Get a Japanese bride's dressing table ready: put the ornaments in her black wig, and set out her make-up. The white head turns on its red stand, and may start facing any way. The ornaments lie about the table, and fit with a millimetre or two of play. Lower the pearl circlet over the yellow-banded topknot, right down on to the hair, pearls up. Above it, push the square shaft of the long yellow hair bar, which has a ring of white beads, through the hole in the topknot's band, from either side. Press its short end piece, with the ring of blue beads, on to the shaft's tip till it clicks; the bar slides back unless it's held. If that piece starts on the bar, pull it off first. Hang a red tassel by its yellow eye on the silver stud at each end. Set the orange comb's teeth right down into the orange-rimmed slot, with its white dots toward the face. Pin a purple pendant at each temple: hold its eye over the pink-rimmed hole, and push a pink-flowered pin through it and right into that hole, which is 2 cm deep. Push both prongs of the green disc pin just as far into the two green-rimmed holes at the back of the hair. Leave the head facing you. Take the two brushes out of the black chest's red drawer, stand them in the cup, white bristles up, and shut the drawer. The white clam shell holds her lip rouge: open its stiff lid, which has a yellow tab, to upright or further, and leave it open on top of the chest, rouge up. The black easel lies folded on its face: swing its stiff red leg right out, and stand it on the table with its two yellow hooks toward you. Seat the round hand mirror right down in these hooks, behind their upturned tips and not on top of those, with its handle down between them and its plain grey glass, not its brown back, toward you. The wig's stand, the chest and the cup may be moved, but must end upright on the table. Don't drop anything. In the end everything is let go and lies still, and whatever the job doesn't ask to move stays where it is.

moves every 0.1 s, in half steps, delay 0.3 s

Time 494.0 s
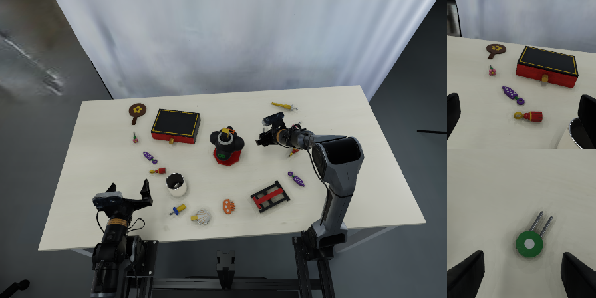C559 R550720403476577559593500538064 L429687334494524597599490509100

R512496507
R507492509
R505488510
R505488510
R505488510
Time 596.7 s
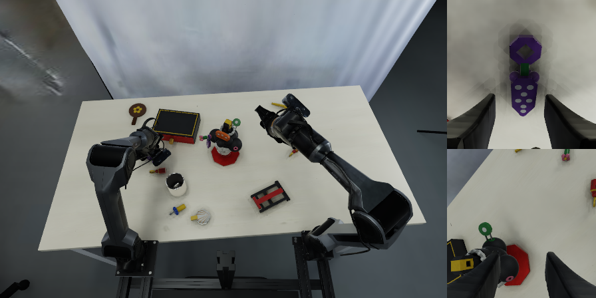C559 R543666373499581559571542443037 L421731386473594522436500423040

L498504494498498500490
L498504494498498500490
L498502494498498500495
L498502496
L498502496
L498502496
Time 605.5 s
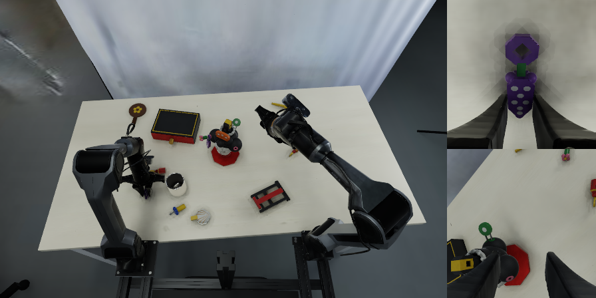C559 R543666373499581559571542443037 L428732342500594465600501503019

hold
R506514526496500496500 L500500500500500500505
R512528553492502493500
R517538571489502491500 L500500500500500500514
R521540578489504491500
R523540578490504493500 L500500500500500500496
R514526557494502496500 L500500500500500500491
R518528555494502498500 L500494502500500500504
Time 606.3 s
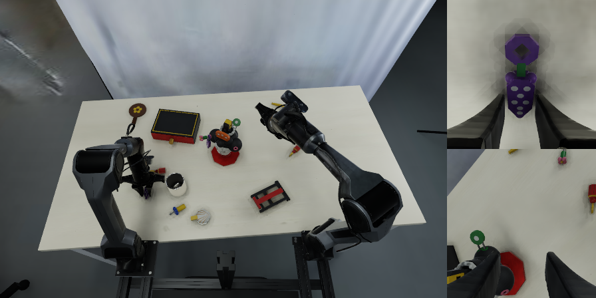C559 R545671380503584555572536440037 L428732342500594465600501503028

R524534560492502497500 L500488504500500500507
R533542568492502495500 L500482506
R525532552494502496500 L500482506
R527534550494502498500 L501474510502500498500
R533538552494502498500 L503466516506500498500
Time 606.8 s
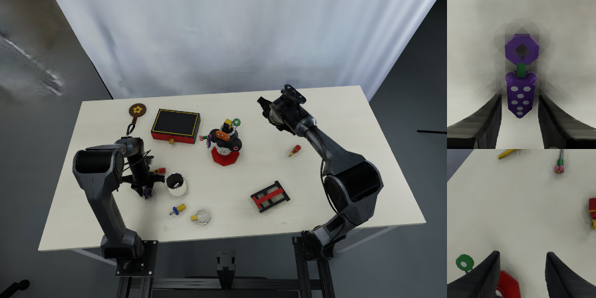C559 R550679392508587549572529437037 L428732341500594465600501503029

R540546561492504497500 L505460518510500497500
R531534546494502498500 L505468516508500497500
R533536544494502500500 L509474513513502493500
R539540547494502500500 L513478511519504491500
R548548553494504500500 L517480509525504490500
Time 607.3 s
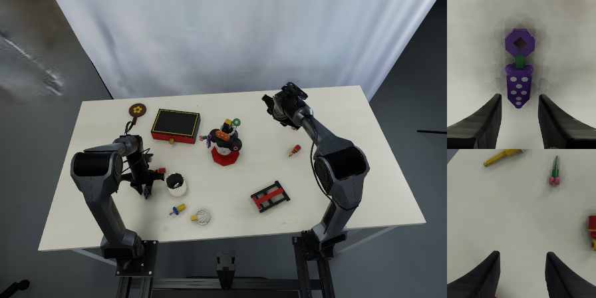C559 R557689402512590542571522433037 L429728343501594467600501504029

R537536541 L514488507521504491500
R539538539496502500500 L514490507523502492506
R543542541494502500500 L514490505527502492506
R551552546494502502500 L516490505531502490500
R540540533 L512492507524504494500
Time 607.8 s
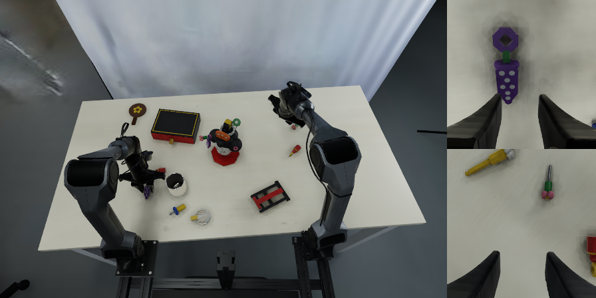C559 R564698409513592538570518431037 L431726343505597477600495503030

R542540531496502502495 L509490509526504494500
R548544533496504500495 L507490509528502496500
R556552538494504500500 L509488509532502496500
R544540527 L505490510526502498500
R541538523496502502500 L503488508530500498506
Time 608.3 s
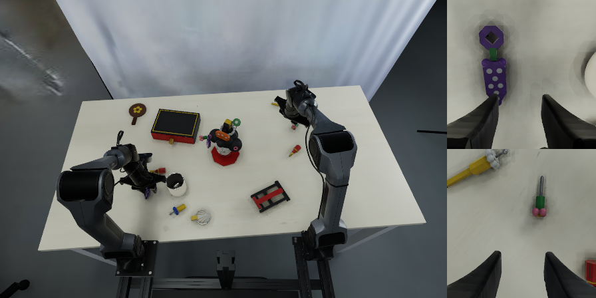C559 R572707415514594533569515429034 L434725342510599492599490501034

R539534523 L502486506534500498506
R538534525498502502500 L500486506534500500500
R529522518 L494486506540498505500
R515510511 L488484503546496507500
R508500507 L480484501545496509505
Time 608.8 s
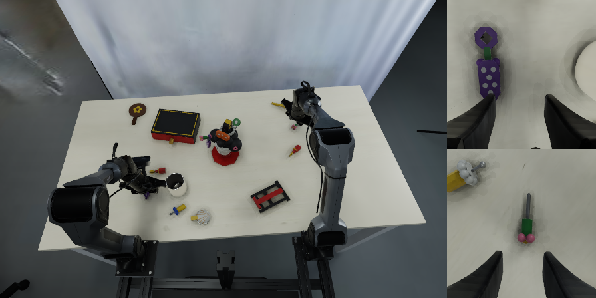C559 R581717419514595528568511427033 L435724342512599510599488499040

R506498506 L478484501539496511505
R506498506 L478484502533496510500
R506498506 L484486505525496510500
R504498504 L486486503521498509500
R504500502 L484486503520496507500
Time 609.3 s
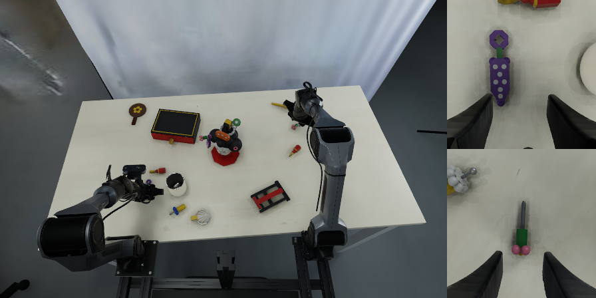C559 R583719420514595527568511427033 L433723339507593536600493500044

L484488501519498509500
L484488501517498509500
L488490505514498507500
L493490508510500505500
L495490508506502502500
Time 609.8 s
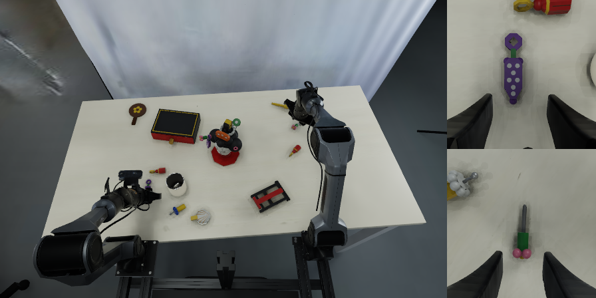C559 R584719421514595528567512427033 L429722338500588547600498503044

L497490508
L499492508
L499492508
L499492508
L500494506
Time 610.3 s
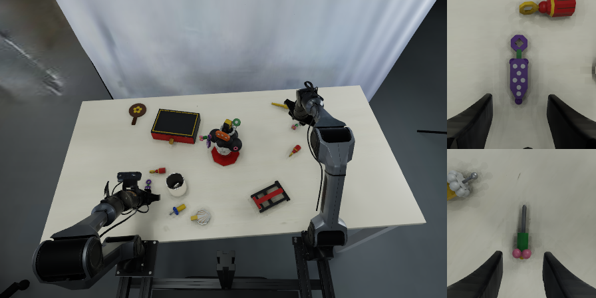C559 R584719421514595528567512427033 L429722338499587549600499503044

L500494506
L500496504
L500496504
L500498504
hold
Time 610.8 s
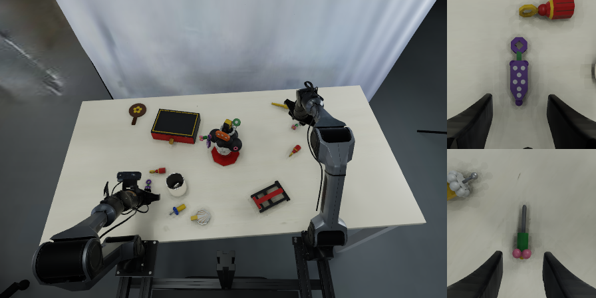C559 R584719421514595528567512427033 L429721338499587550600500502044

hold
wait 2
R502514504 L502508504500498502500
R503528510500502498500 L501516508498496506500
R505544514498502498492 L499524516500494506500
R507550520500502496492 L497530518502496506500
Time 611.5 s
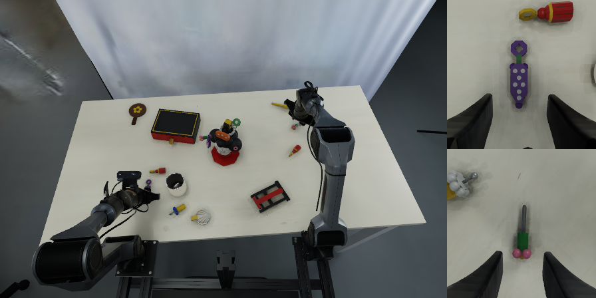C559 R584719421514595528567512427033 L429721339499586551600500502044

R509546521500502496495 L499534520502498504495
R509538519 L501536520502500500495
R507528517 L501538516500502496500
R507520515 L505536514501504492500
R505510510 L505532510501506492500
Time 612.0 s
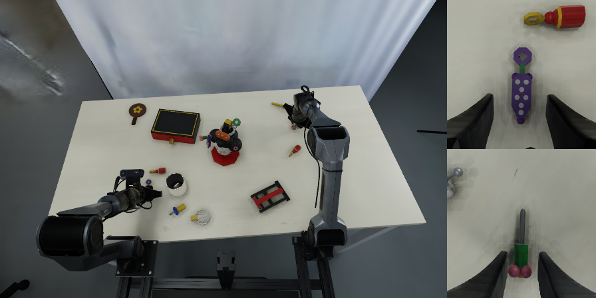C559 R585728423515596525567509426025 L428725343494586551600503506042

R506502506 L505528508500504496500
R506498506 L506518502
R504498504 L504510500
R504498504 L504506498
R504498504 L504506496
